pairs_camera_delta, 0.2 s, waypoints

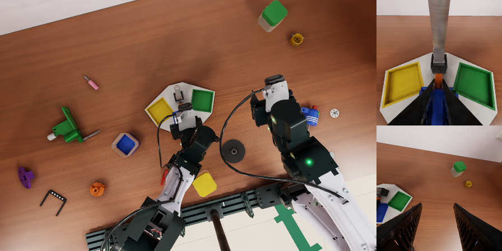R 210 -94 699, -11 -73 68, 95 -27 -14, 60. L -21 -52 856, -21 -80 57, 97 -24 1, 13. Camera 888, 0 -4 -100

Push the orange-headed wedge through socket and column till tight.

R: position x=+0 y=+0 z=+0 grip=+1 | L: position x=-1 y=-1 z=+2 rotation rx=-0.2 ry=+0.1 rz=+0.0 grip=-13
